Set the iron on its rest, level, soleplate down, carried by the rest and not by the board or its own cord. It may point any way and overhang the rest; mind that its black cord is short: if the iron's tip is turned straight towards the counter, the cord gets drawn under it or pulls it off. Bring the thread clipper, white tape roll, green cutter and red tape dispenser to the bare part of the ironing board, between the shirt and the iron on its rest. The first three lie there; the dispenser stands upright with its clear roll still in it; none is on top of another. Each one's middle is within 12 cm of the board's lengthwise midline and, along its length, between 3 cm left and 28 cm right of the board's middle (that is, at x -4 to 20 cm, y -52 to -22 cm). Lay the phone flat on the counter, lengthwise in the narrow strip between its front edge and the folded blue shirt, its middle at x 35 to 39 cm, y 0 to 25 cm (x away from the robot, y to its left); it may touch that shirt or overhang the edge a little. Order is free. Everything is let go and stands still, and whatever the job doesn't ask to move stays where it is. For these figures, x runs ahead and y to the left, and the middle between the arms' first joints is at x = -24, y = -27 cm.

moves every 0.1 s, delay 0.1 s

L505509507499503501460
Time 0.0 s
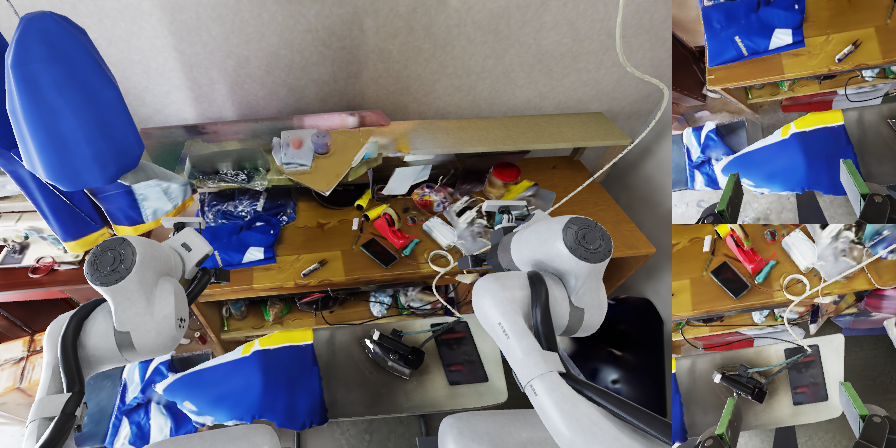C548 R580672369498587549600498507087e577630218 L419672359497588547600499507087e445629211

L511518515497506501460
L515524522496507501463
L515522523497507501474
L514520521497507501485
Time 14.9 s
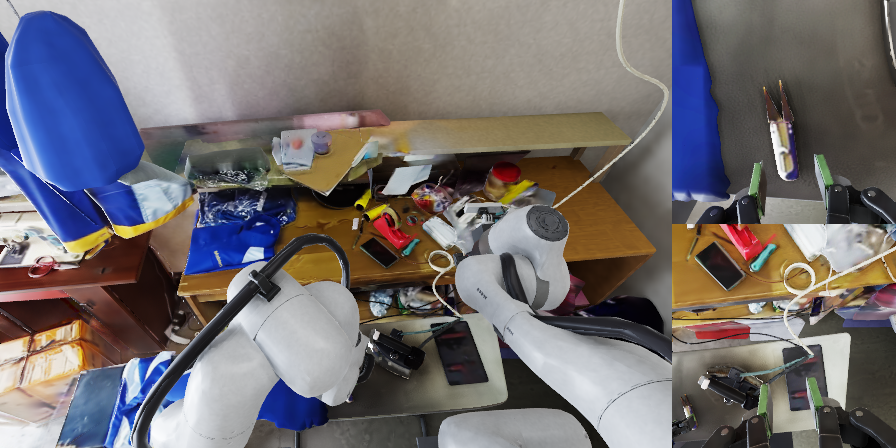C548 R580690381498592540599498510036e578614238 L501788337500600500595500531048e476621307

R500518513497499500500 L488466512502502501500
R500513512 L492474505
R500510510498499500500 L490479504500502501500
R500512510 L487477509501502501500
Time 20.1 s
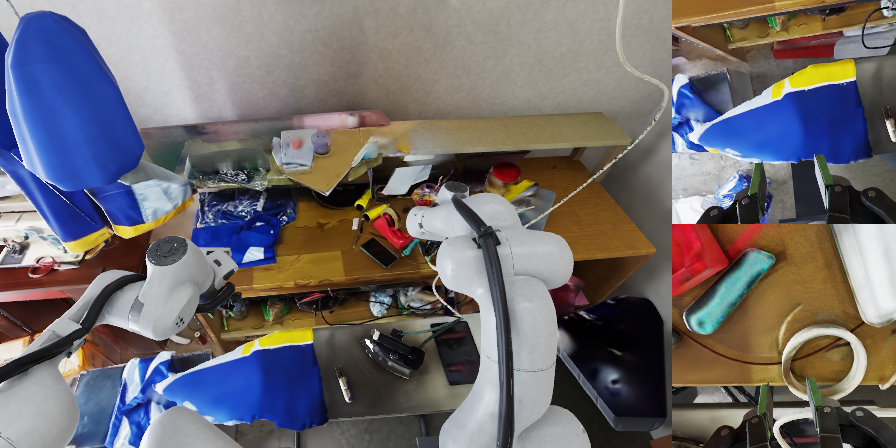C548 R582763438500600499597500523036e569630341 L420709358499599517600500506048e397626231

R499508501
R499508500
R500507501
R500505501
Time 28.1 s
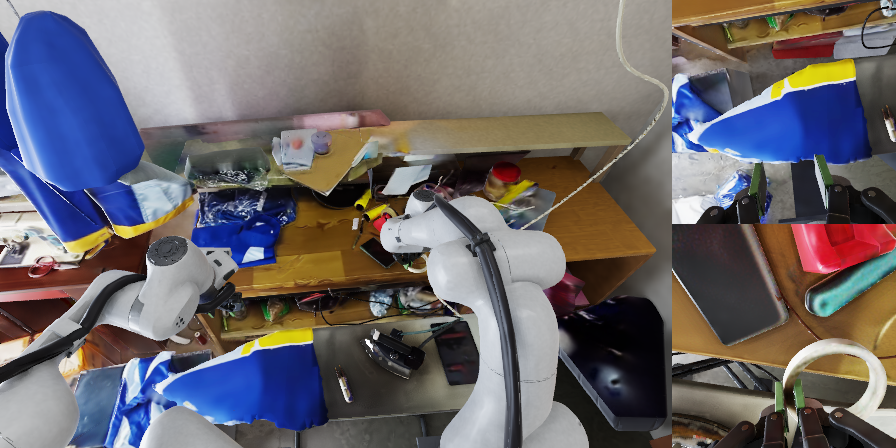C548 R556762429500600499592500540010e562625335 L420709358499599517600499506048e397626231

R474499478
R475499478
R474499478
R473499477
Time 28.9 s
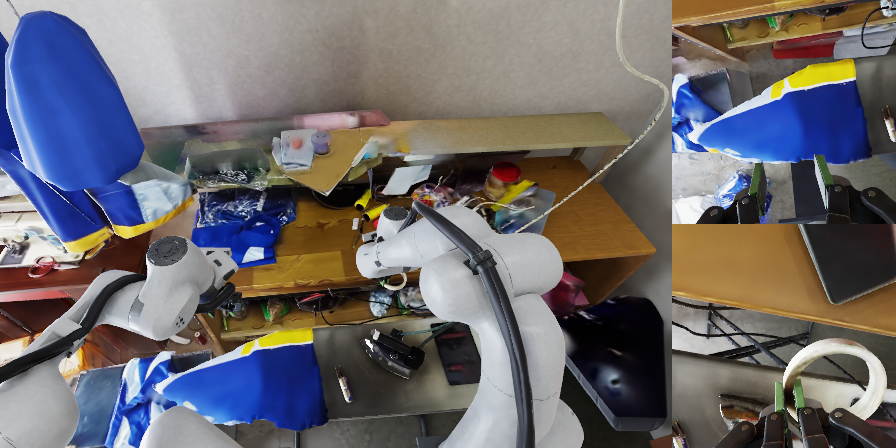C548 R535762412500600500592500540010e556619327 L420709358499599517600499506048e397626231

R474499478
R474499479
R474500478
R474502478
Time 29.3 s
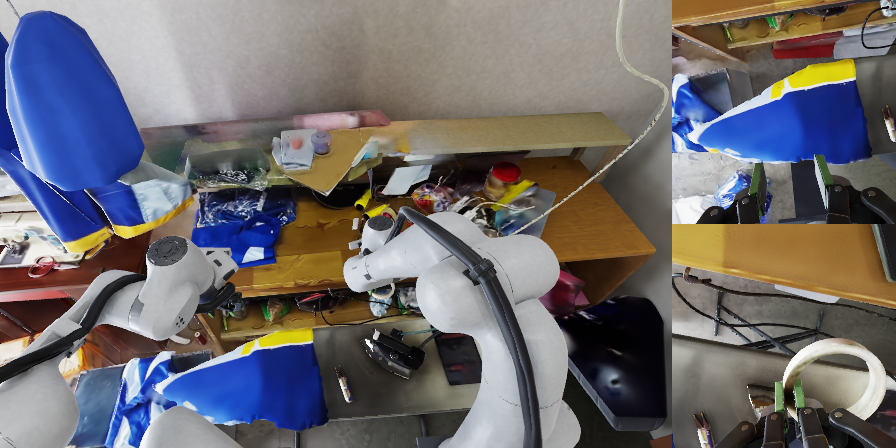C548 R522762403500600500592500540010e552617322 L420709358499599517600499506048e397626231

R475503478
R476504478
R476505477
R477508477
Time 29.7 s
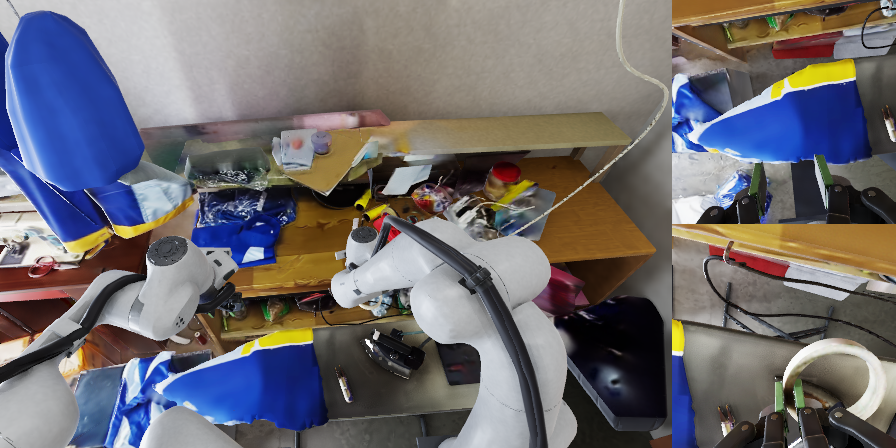C548 R511763394500600500592500540010e549617320 L420709358499599517600499506048e397626231

R477510478
R479514479
R480517479
R482520479
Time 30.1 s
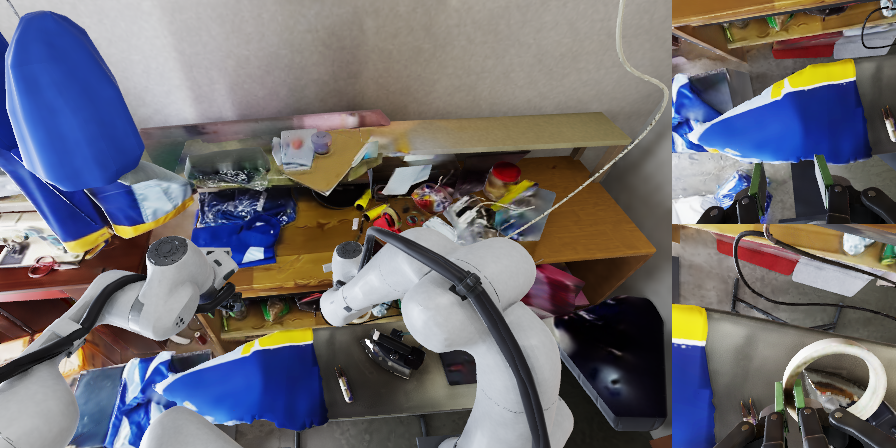C548 R501768384500600500592500540010e544618319 L420709358499599517600500506048e397626231

R483521479
R484523480
R485523481
R485524482
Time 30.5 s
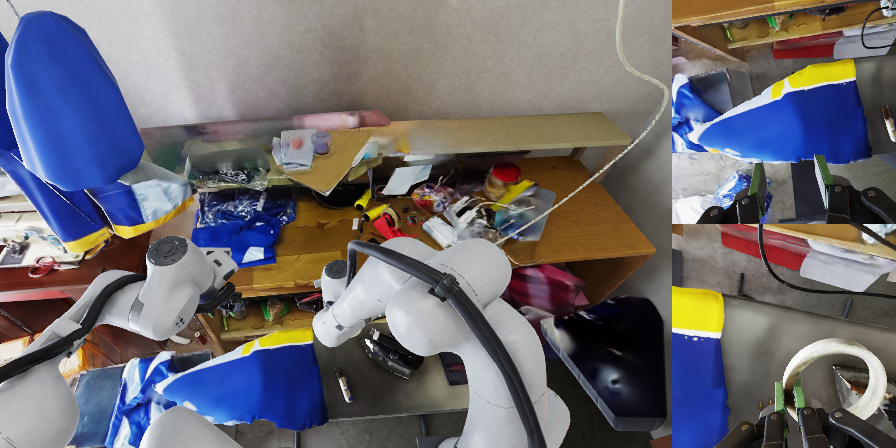C548 R494777376500600500592500540010e538622320 L420709358499599517600500506048e397626231

R486523482
R491514490
R494514494
R496515495
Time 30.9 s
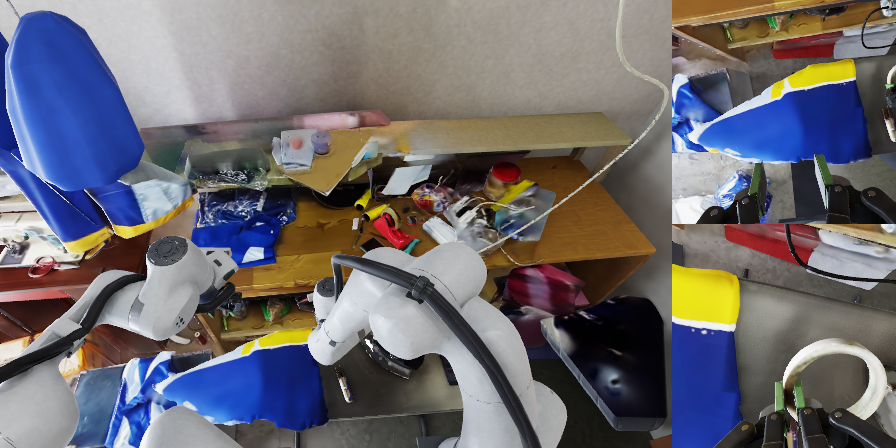C548 R489785369500600500592500540010e532627322 L420709358499599517600500506048e397626231

R495520493
R495513495
R498507499
R500507501
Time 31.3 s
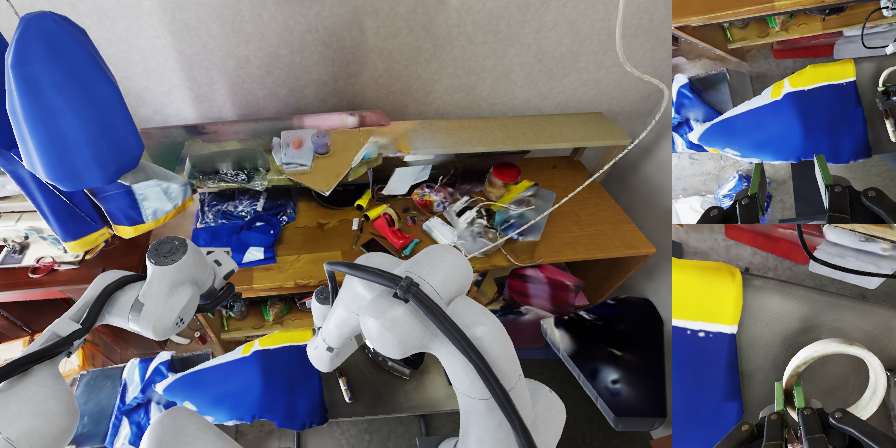C548 R488791367500600500592500540010e529631324 L420709358499599517600500506048e397626231

R500510500
R499510501
R499505500
R500504500
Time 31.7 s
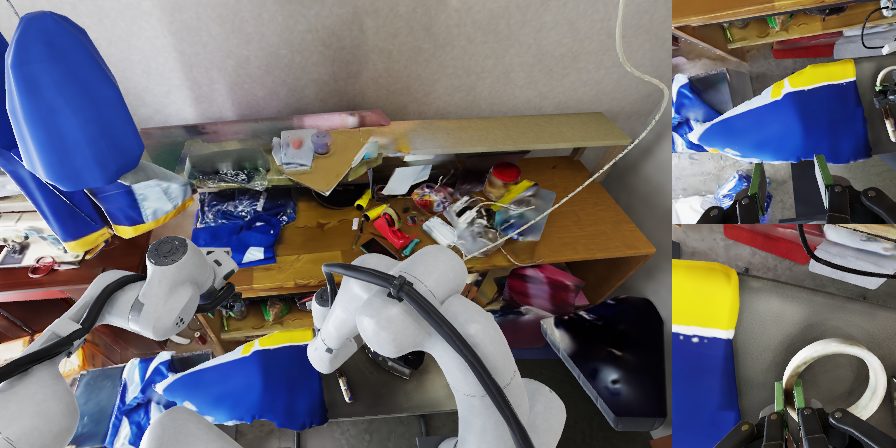C548 R488795368500600500592500540010e527633325 L420709358499599517600500506048e397626231

R500506500
R500508500
R499506500
R499502500
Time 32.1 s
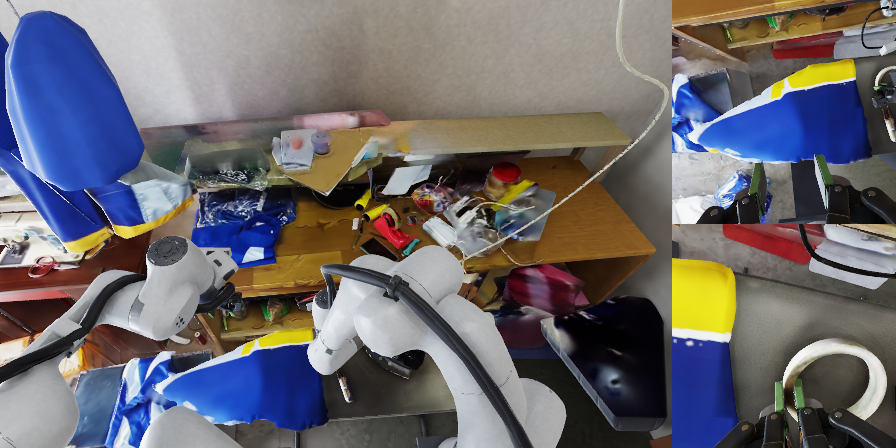C548 R488797368500600500592500540010e527635326 L420709358499599517600500506048e397626231

hold
hold
hold
R500500499499500500540
R500499499500500500540
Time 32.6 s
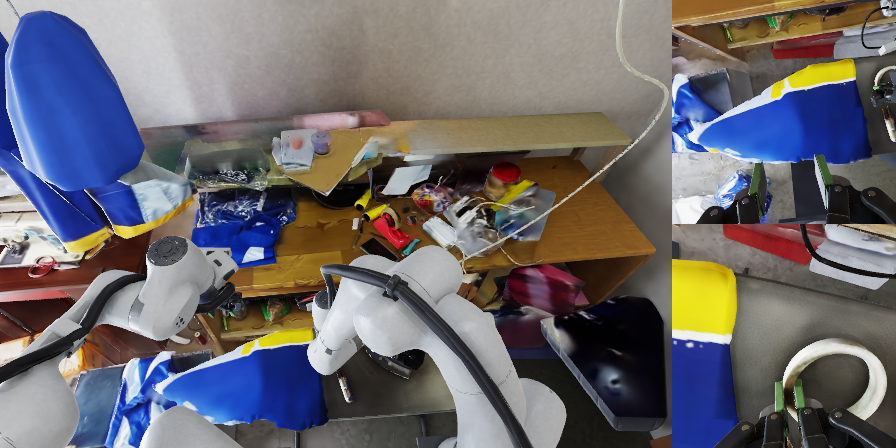C548 R488797368500600500592500540010e526635326 L420709358499599517600500506048e397626231

R500499500500500500540
R500499500500500500534
R501486499500500500525
R501472499500500500515
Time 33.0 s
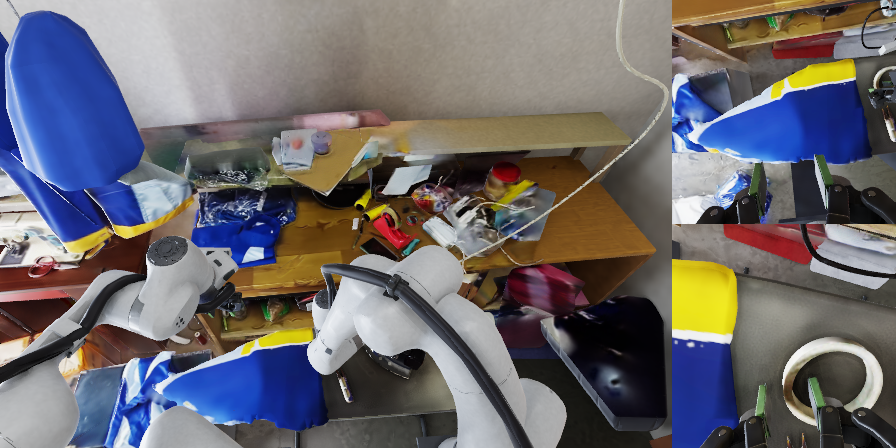C548 R488797368500600500592500540043e528634325 L420709358499599517600500506048e397626231

R506455499500495500506
R511450498500491499500
R517451497500489499500
R519454496500487499500
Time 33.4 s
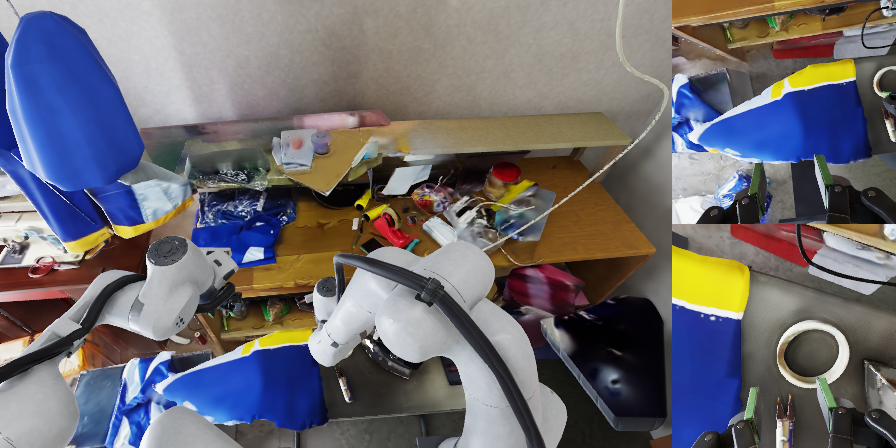C548 R489782367500600500589500546053e534624319 L420709358499599517600500506048e397626231

R521464496499489500500
R524473496499491500500
R526482496500491500500
R527485494500490500500
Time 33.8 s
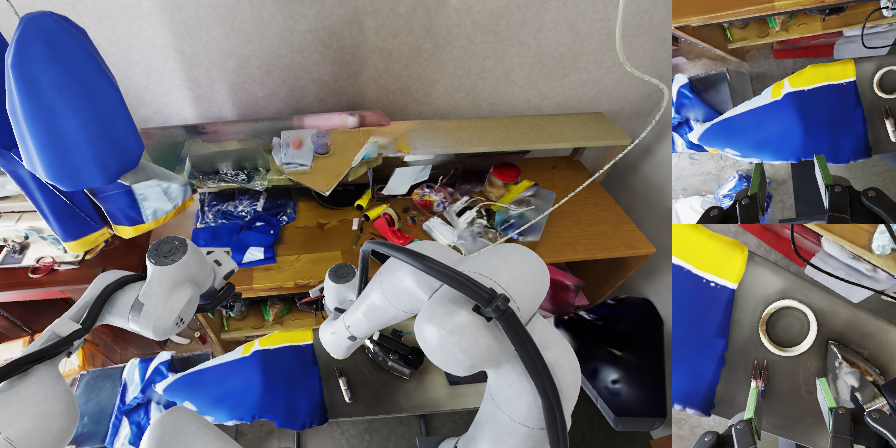C548 R499765366501600499579500562053e548612310 L420709358499599517600500506048e397626231

R530489494500490500500
R532492495500491500500
R532495495500492500500
R530496495500492501500
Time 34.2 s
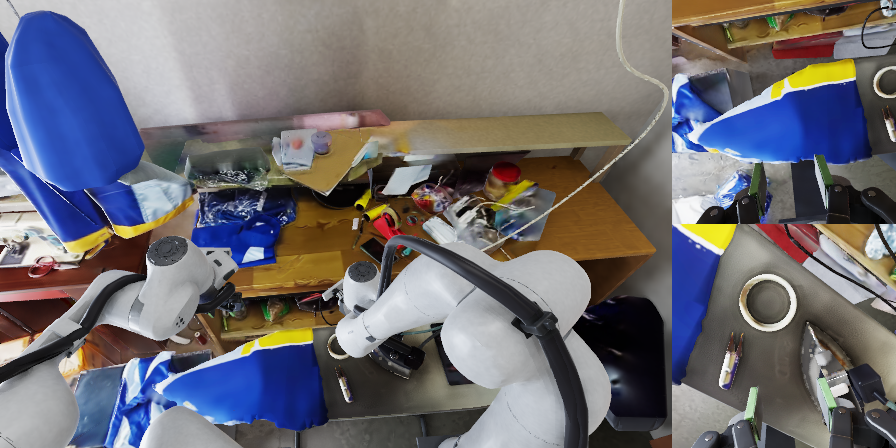C548 R512760364501600499569500572053e555608304 L420709358499599517600500506048e397626231

R531496495500492501500
R532496496501492500500
R532496495501493500500
R531496495501493500500
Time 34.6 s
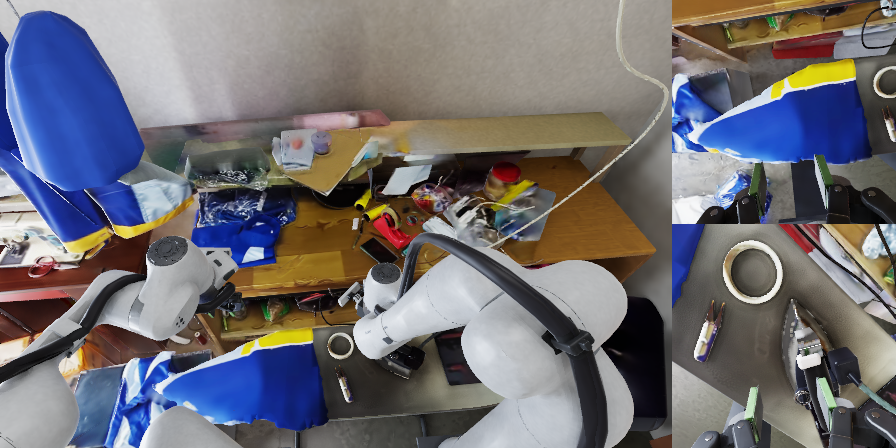C548 R524759362501600499560500580053e561605299 L420709358499599517600500506048e397626231

R519498498500495500500
R515498498500496500500
R515498498500495500500
R520498497500496500500
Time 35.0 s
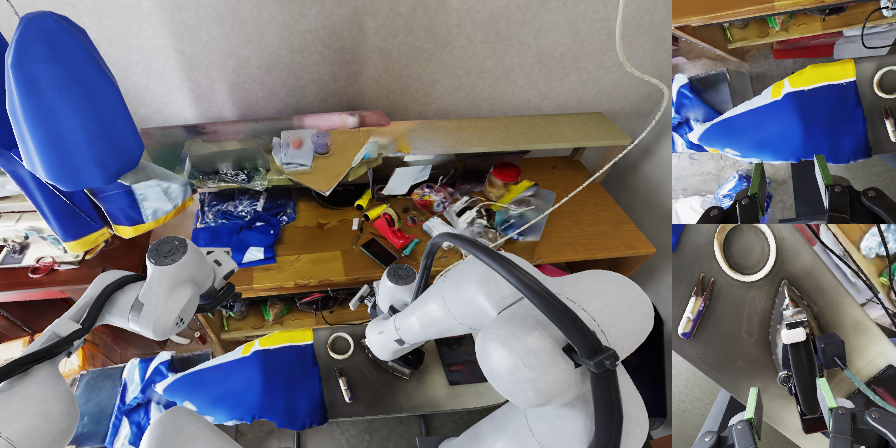C548 R533758360501600499553500585053e565604295 L420709358499599517600500506048e397626231

R514497499
R509499499500498500500
R509499499500497500500
R510499499
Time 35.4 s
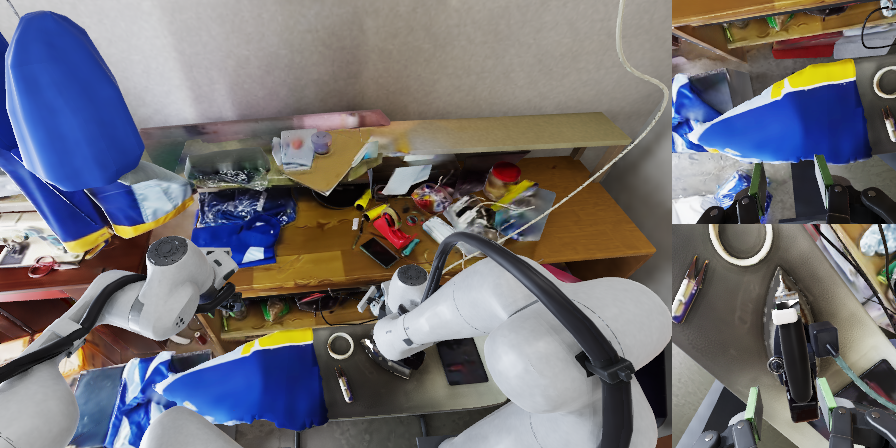C548 R538758359500600499550500587053e567603293 L420709358499599517600500506048e397626231

R508498499501498500500
R507499499
R508499499500498500500
R508499500
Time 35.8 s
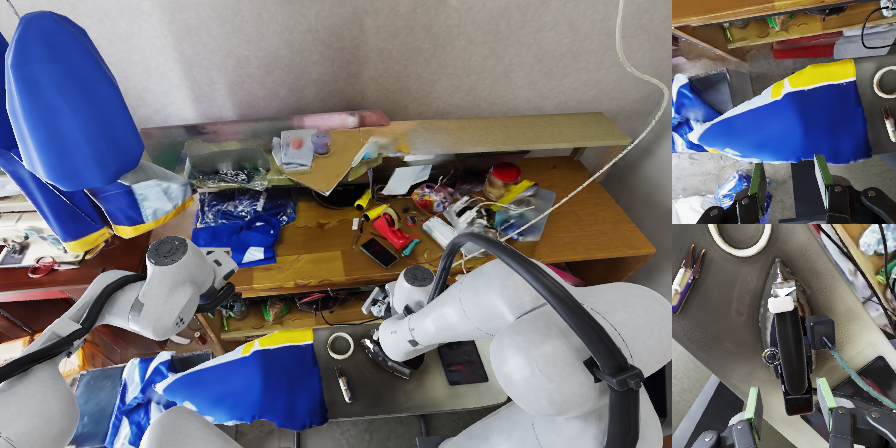C548 R541757359500600500548500588053e568603291 L420709358499599517600500506048e397626231

R505499500
R502499500
hold
hold
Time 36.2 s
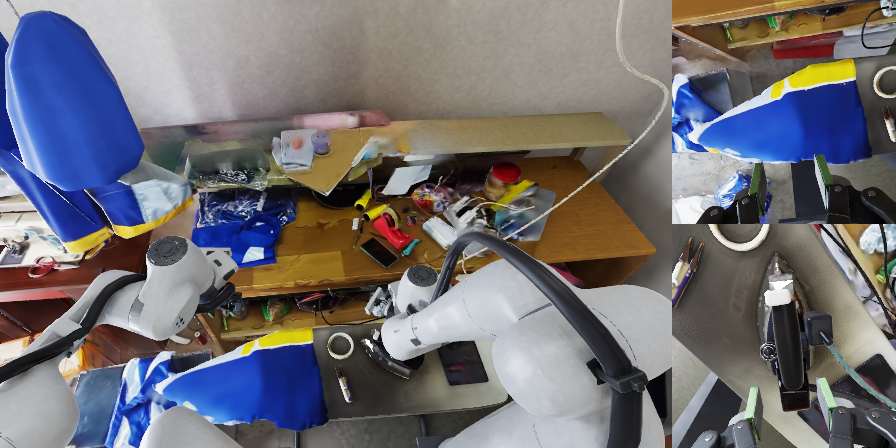C548 R543757359500600499547500588053e568603292 L420709358499599517600500506048e397626231

hold
R501512501
R501524502
R501522503
R500518504501501500500
R499512503
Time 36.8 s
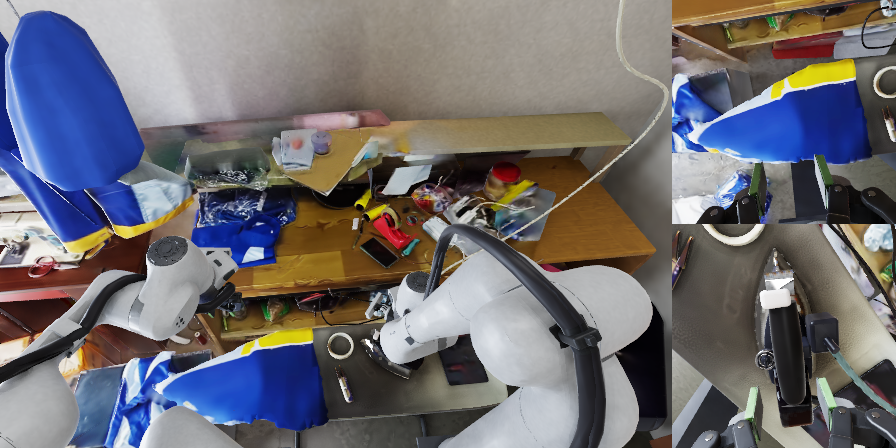C548 R544764359501600499547500588053e565605300 L420709358499599517600500506048e397626231

R500514500
R499514501
R498510502
R499510501
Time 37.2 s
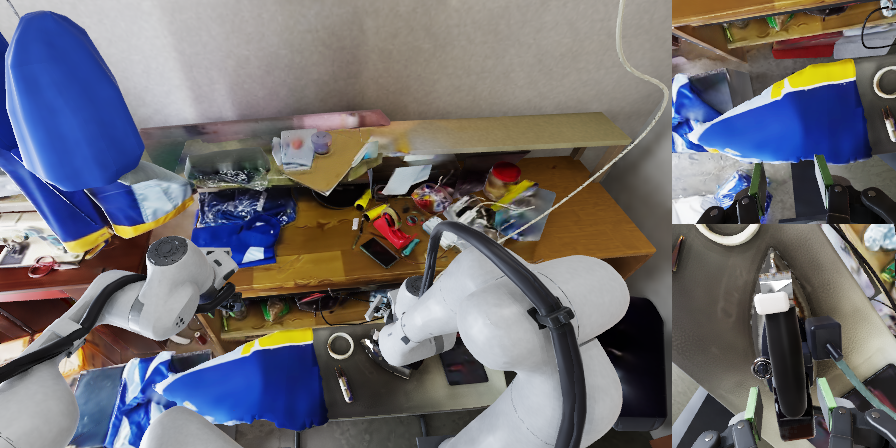C548 R544769359501600500548500588053e562607305 L420709358499599517600500506048e397626231

R500507501
R500505501
R499506501
R499509501
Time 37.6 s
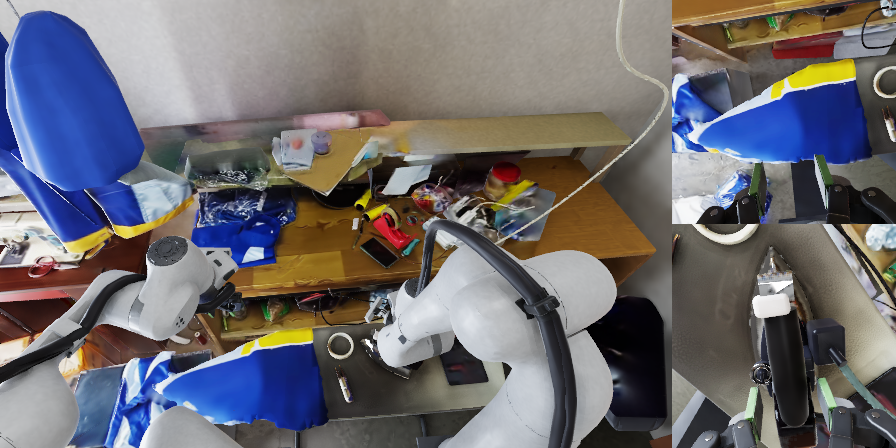C548 R544771359501600500548500588053e561608309 L420709358499599517600500506048e397626231

R499510502
R500506501
R500503501
hold
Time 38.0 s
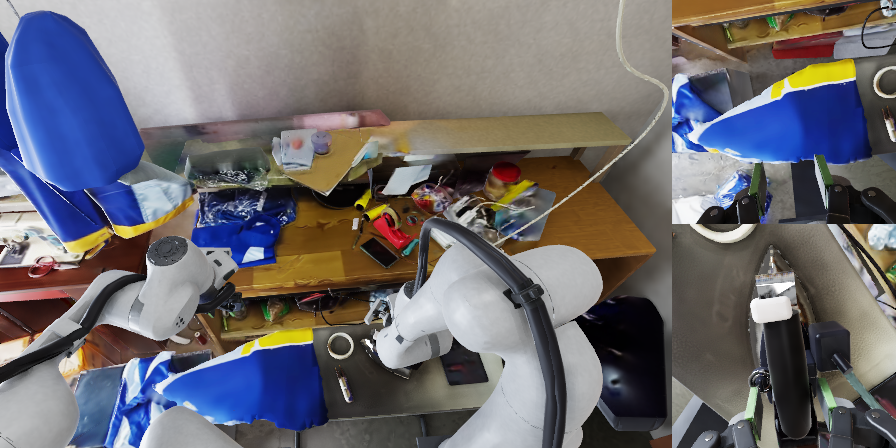C548 R544774359501600500548500588053e559610312 L420709358499599517600500506048e397626231

hold
hold
R499501500500501500460
R499500500500500500460
R499500500500500500460
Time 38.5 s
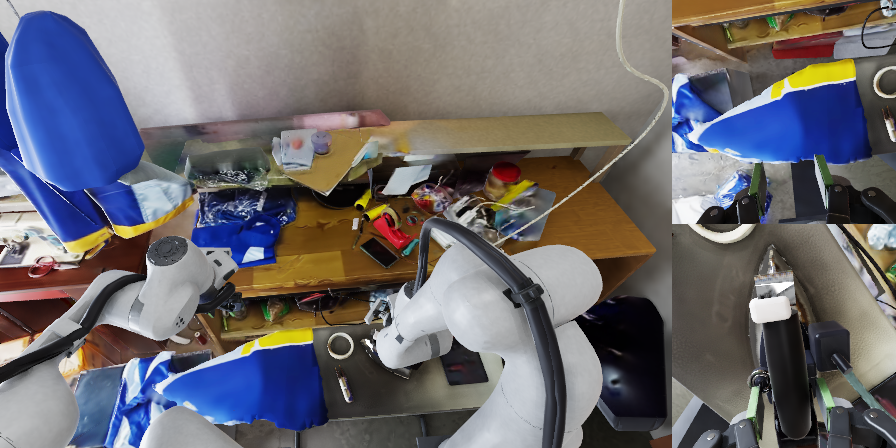C548 R544774359500600500548500588046e559610312 L420709358499599517600500506048e397626231

R500500500500500500460
R500500499499500500468
R500500499499500500468
R500500499500500500468
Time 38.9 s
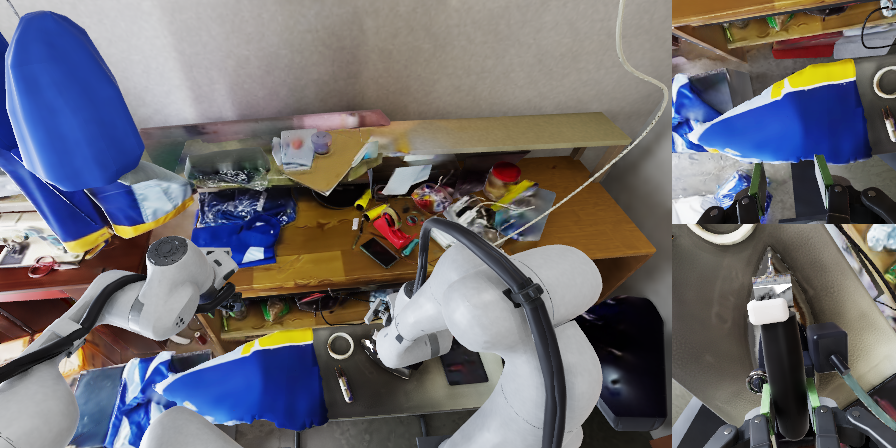C548 R543774360500600500548500588032e559610312 L420709358499599517600500506048e397626231

hold
R500494499
R500488499
R500482499
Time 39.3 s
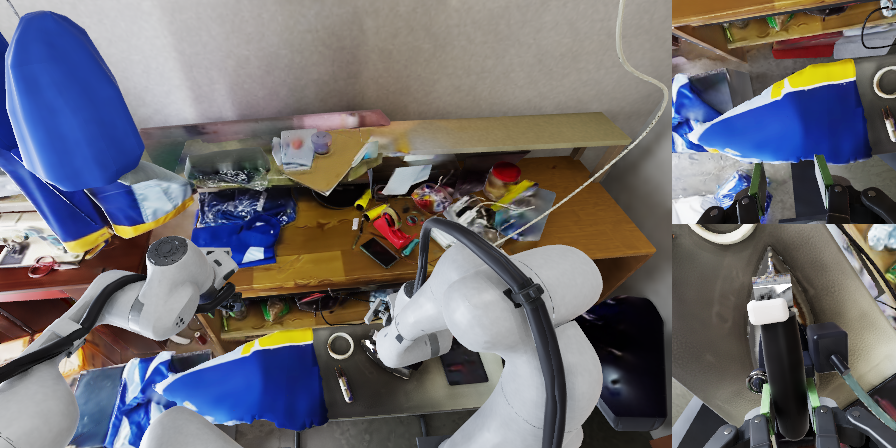C548 R544774359501600499548500588032e560610311 L420709358499599517600500506048e397626231

R499477504
R499483507
R499492505
R499497504
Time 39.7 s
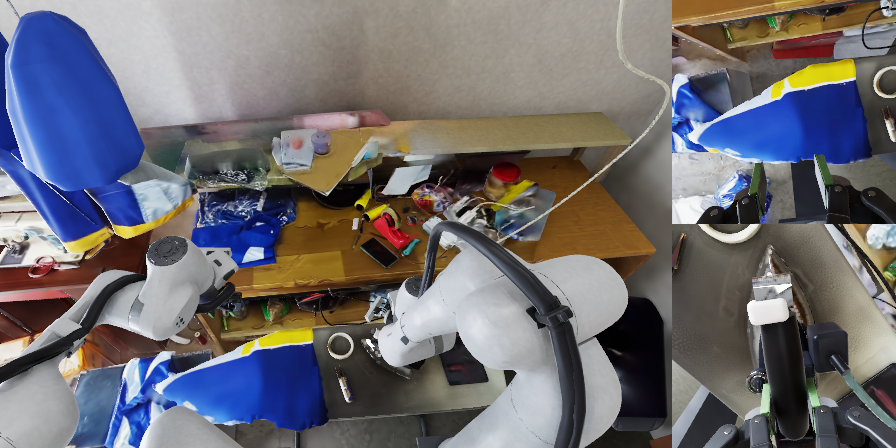C548 R544769358501600499548501588032e562607305 L420709358499599517600500506048e397626231

R498495506
R498493507
R498493506
R499495504
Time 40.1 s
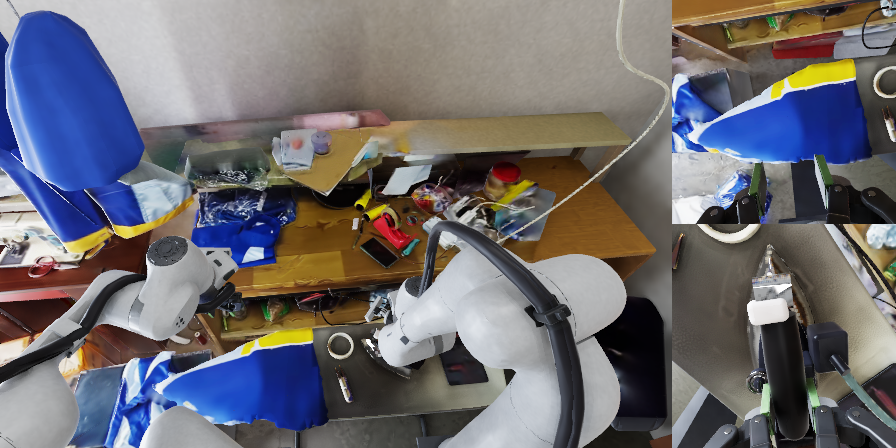C548 R544769359501600500548500588032e562607306 L420709358499599517600500506048e397626231

hold
hold
hold
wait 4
R510500500500496500490
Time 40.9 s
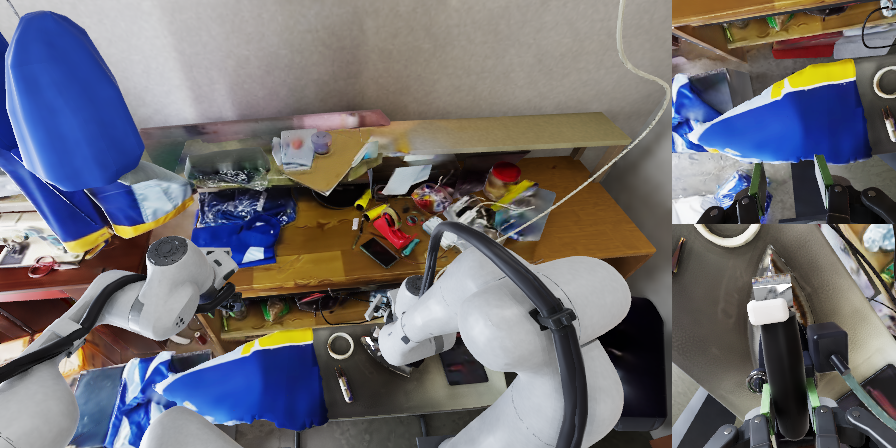C548 R544768359500600500548500588032e563607305 L420709358499599517600500506048e397626231

R521500500500492500490
R530500499500490500490
R529500499500490500490
R525500500500490500490
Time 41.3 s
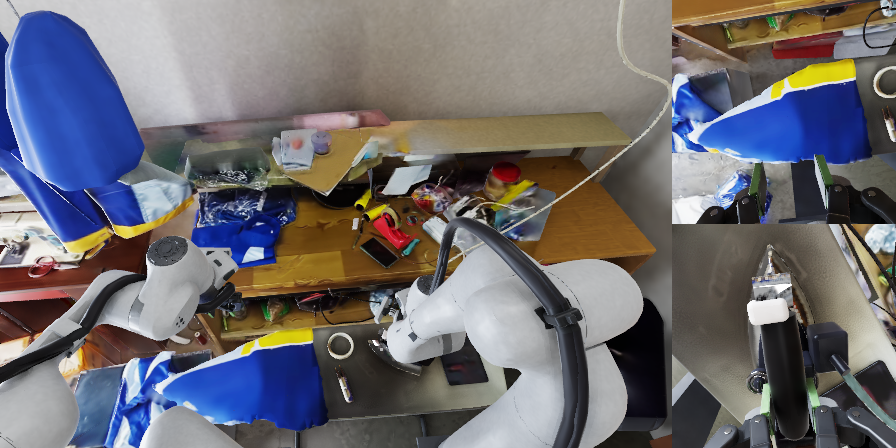C548 R552768359501600500537500593032e565606304 L420709358499599517600500506048e397626231

R524500500500491500490
R527500500500491500490
R527500499500490500490
R526500499500490500490
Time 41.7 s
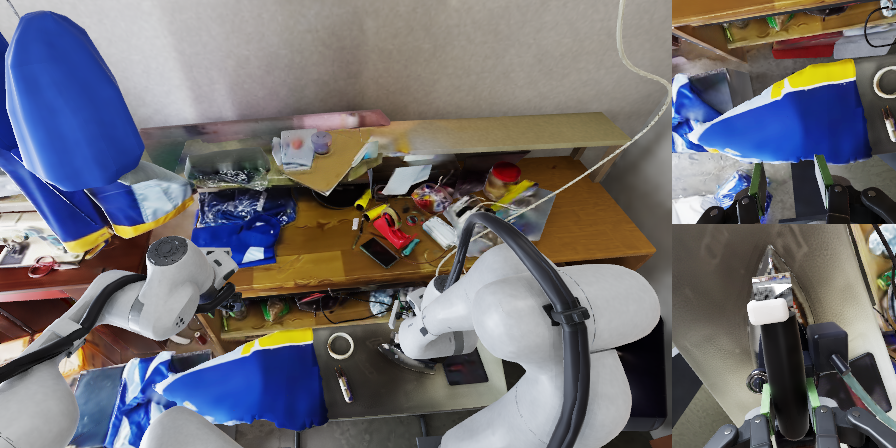C548 R562768359501600500524500597032e568606304 L420709358499599517600500506048e397626231

R526500500500490500490
R527500500500490500490
R527500500500490500490
R526500499500490500490
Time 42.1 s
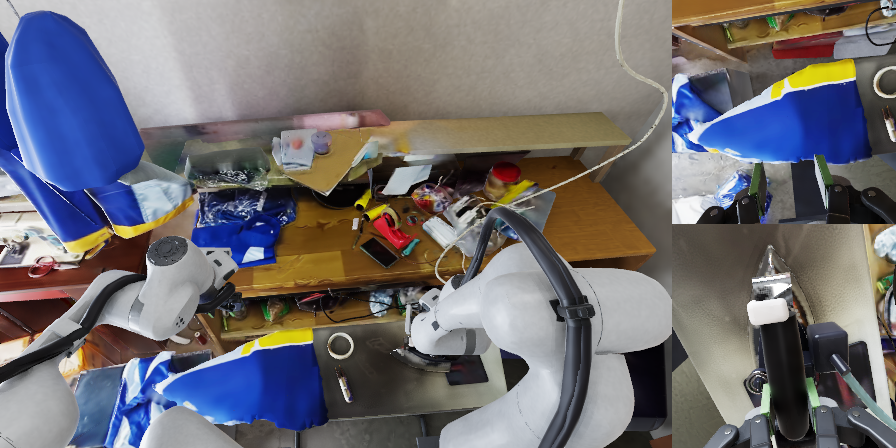C548 R573768359501600500509500600032e572606304 L420709358499599517600500506048e397626231

R526500499500490501490
R526500499500491501490
R527500500500491500490
R525501500500490500490
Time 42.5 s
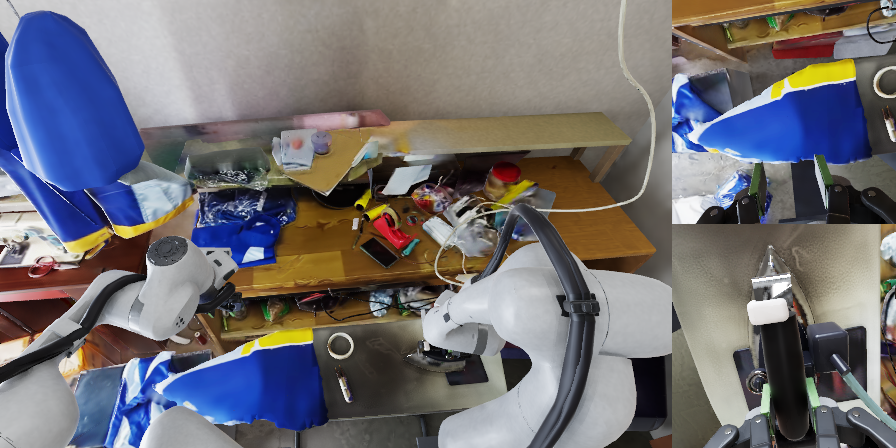C548 R584768359500600500494500600032e575606304 L420709358499599517600500506048e397626231

R525501499500491500490
R517502499500495500490
R512502500500495500490
R511502501500493500490
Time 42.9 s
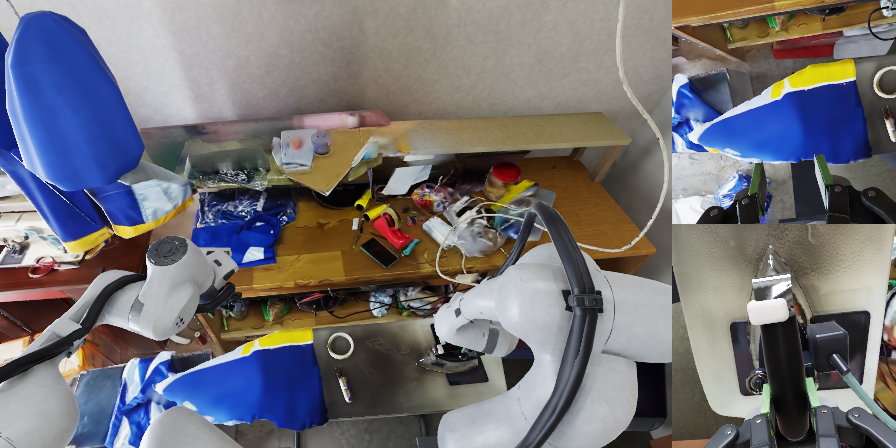C548 R592768359500600500483500599032e577606304 L420709358499599517600500506048e397626231

R514503500499494500490
R511502500
R504505500
R502506500
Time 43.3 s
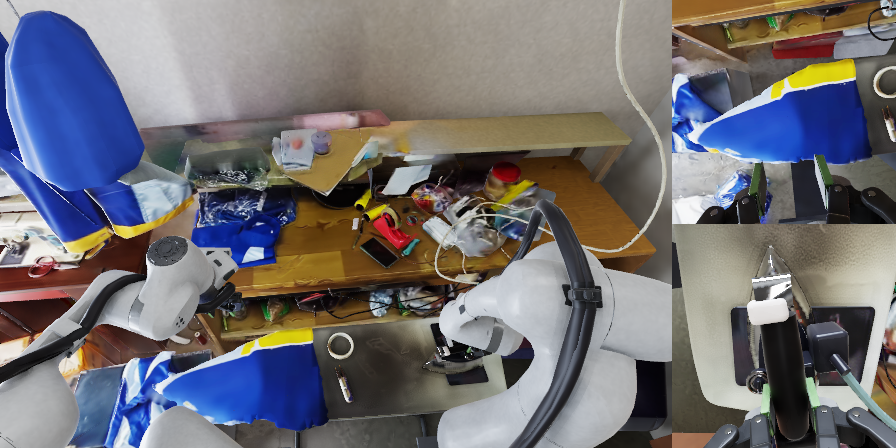C548 R596769359501600500476500597032e578607306 L420709358499599517600500506048e397626231

R503509500
R503506500
R502505500
R501504500
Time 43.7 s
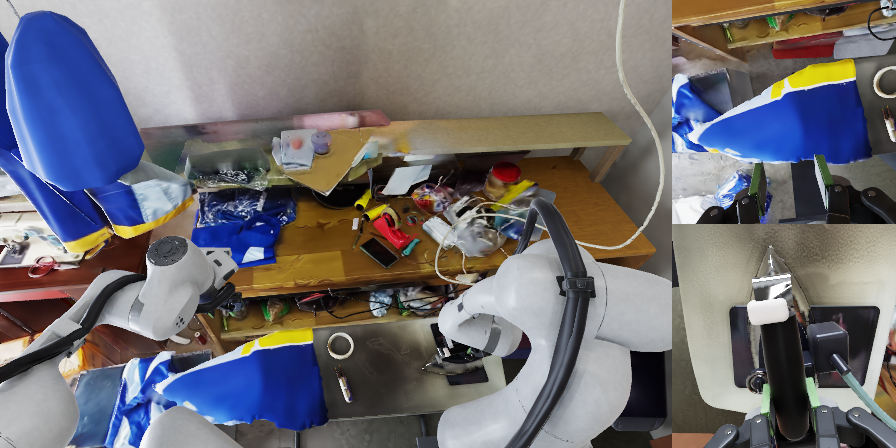C548 R597771359501600499476501597032e579608309 L420709358499599517600500506048e397626231

R501506500
R501506499
R500504499
R501502500
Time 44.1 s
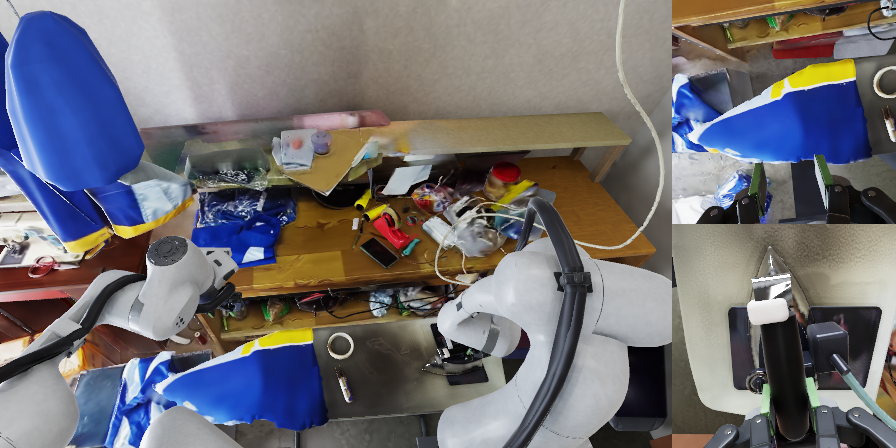C548 R597772359500600500476501597032e579609311 L420709358499599517600500506048e397626231

R501502500
R500502500
R500502500
R501502500
R501502500
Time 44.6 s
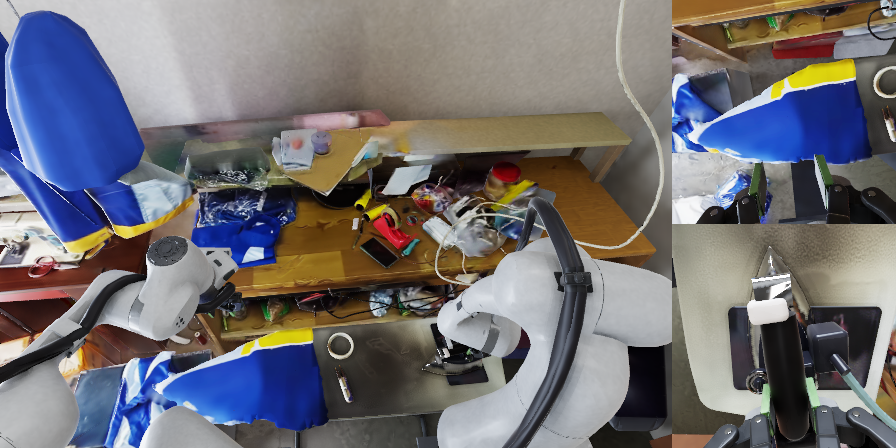C548 R597772359500600500476500597032e579609311 L420709358499599517600500506048e397626231

R500502500
R500502500500500500532
R500502500500500500532
R501502500500500500532
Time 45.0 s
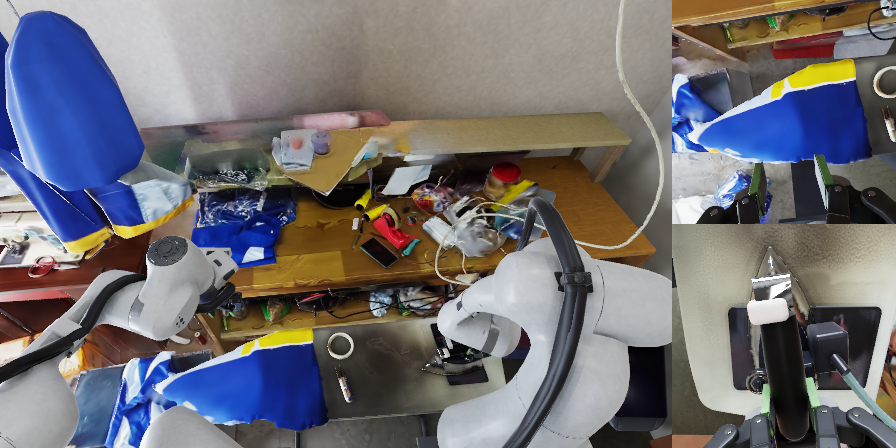C548 R597772359500600500476500597032e579609311 L420709358499599517600500506048e397626231

R500502500500500500532
R499489495499500500522
R499473496499500500513
R494467507500504502500
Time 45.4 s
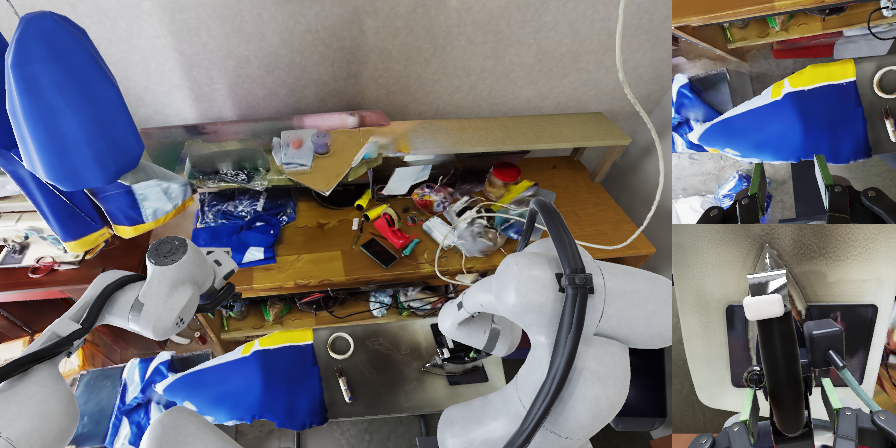C548 R597770360501600501476500597062e579608309 L420709358499599517600500506048e397626231

R491475515500507503500
R488490525500508503500
R486494528500510504500
R486494529500510505500
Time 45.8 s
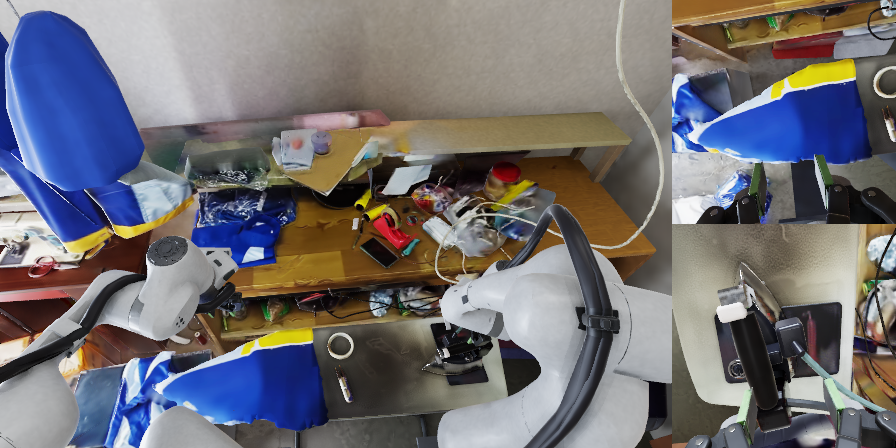C548 R594760368497600502487497599064e577605299 L420709358499599517600500506048e397626231

R487493528500510504500
R487494529500510504500
R486494528500510504500
R487494529500510504500
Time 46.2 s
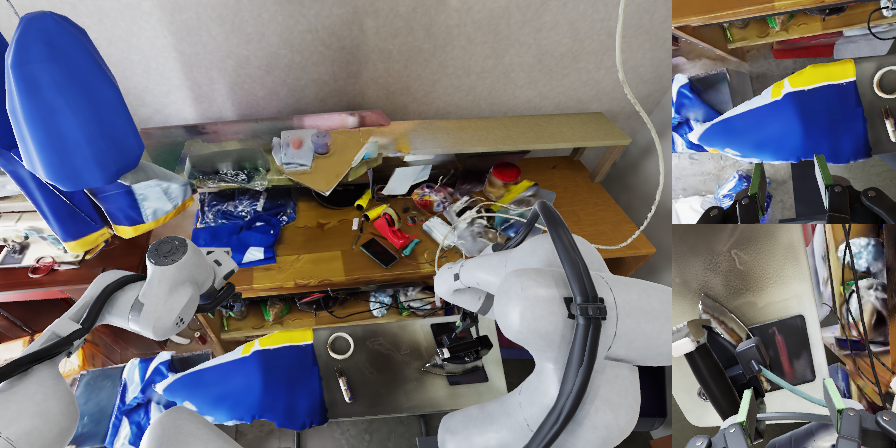C548 R588756381492600505502495600064e576606303 L420709358499599517600500506048e397626231

R487493528500510504500
R486493528500510504500
R487493528500510504500
R487494529501510504500
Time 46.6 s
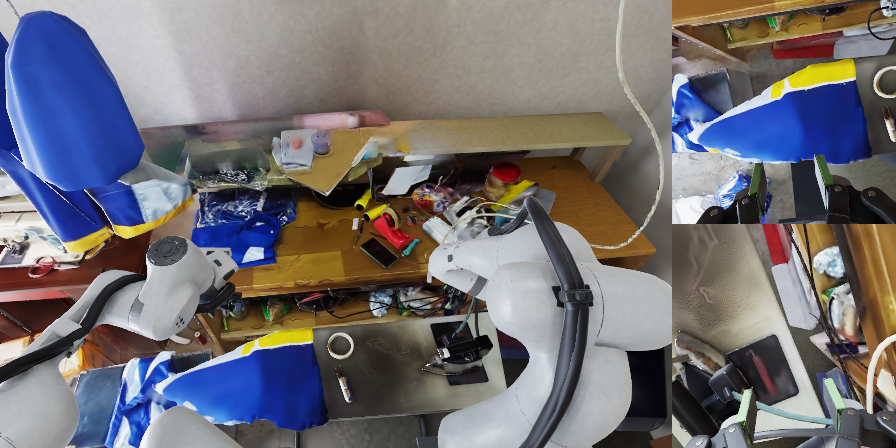C548 R583753393487599508518495598064e575607307 L420709358499599517600500506048e397626231

R487494529501510504500
R487494529500510504500
R487493529500510504500
R487493529500510504500
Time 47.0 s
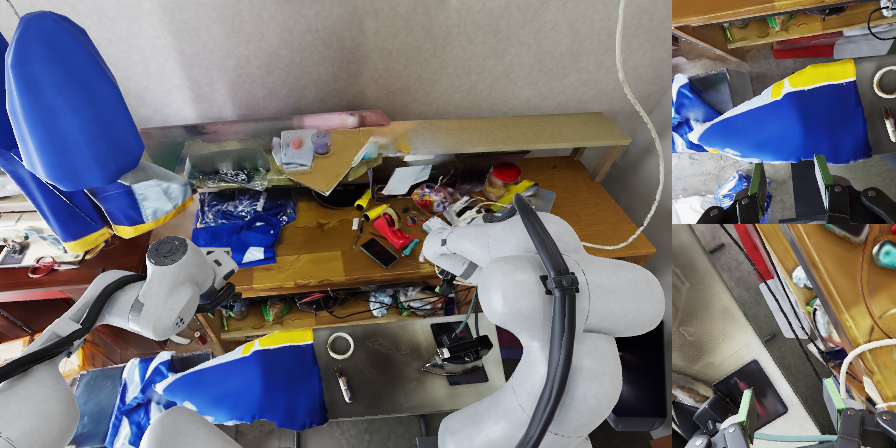C548 R578749406483598512533494594064e574609312 L420709358499599517600500506048e397626231

R487494528500510504500
R487494529500510504500
R488494529501510504500
R488494529501510504500
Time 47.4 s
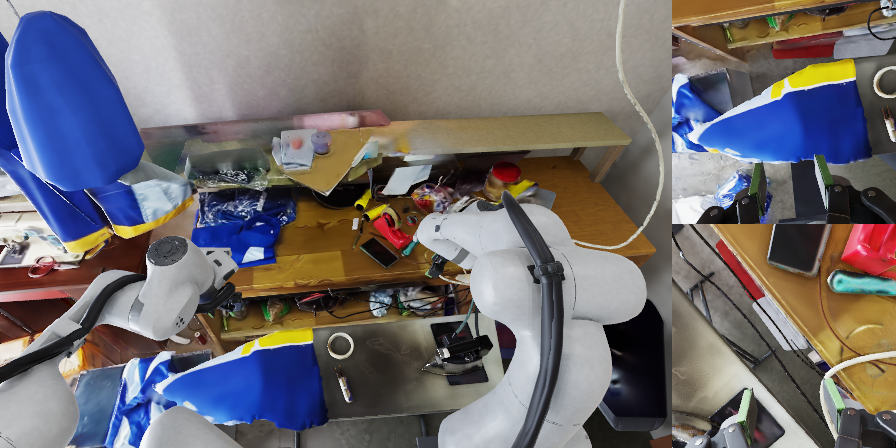C548 R574746417480597515545495589064e573611317 L420709358499599517600500506048e397626231

R487493528500510504500
R487493529500510504500
R487493529500510504500
R488495529501510504500
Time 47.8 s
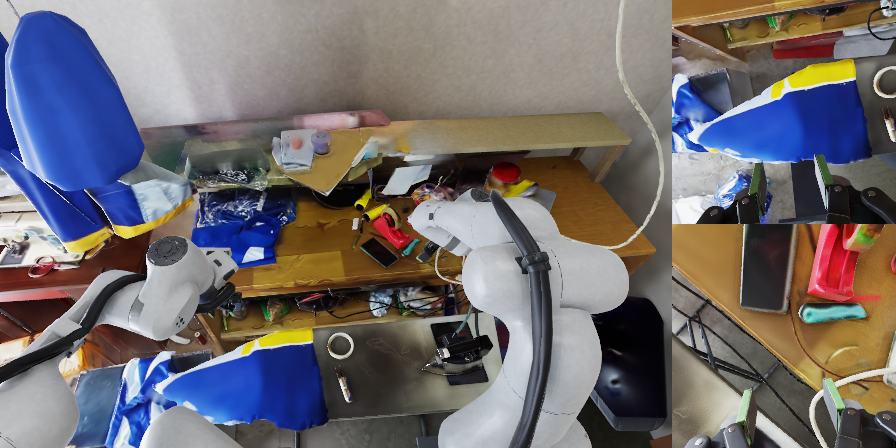C548 R568742431477595521560497580064e571614322 L420709358499599517600500506048e397626231

R488497530501510504500
R488499531501510503500
R488501530501510503500
R492502518500506502500
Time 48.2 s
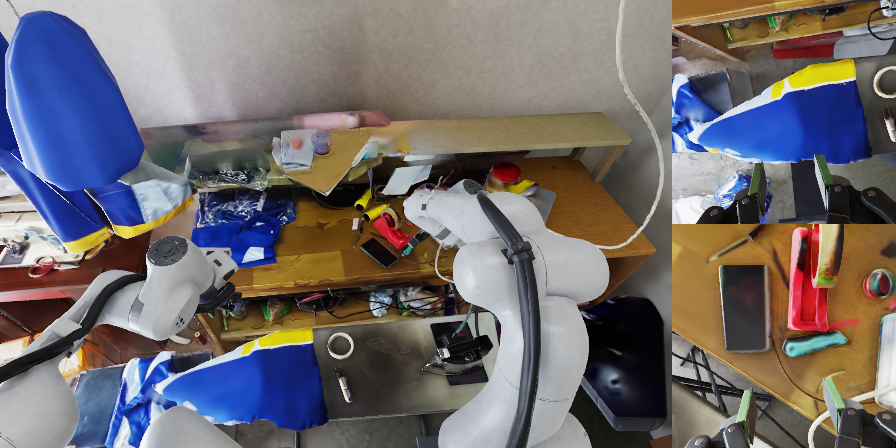C548 R563740444475593527572499570064e570618328 L420709358499599517600500506048e397626231

R494503514501505501500
R495503515501506501500
R492504518502506501500
R494505512500504501500
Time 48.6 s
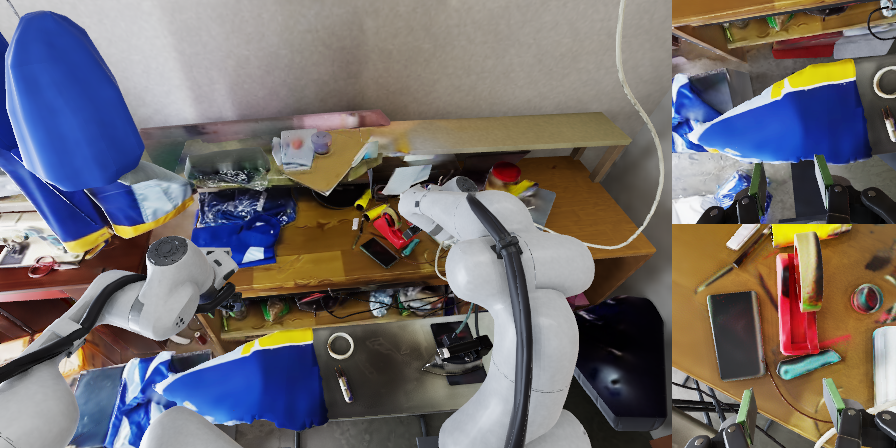C548 R560741451476592531578500563064e568621331 L420709358499599517600500506048e397626231

R497503509500504501500
R498502508500503501500
R497504508501503500500
R497505507
